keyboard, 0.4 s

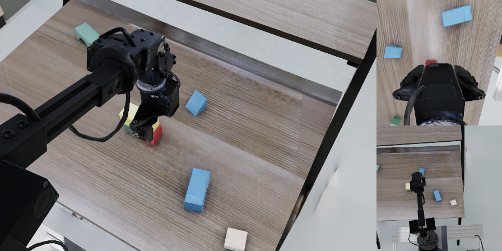R -51 485 317, 0 100 0, -47 0 -88, 55. Camera 592, 0 85 53, 100 0 0

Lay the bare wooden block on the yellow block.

> d36 f7 s45 i1 q1
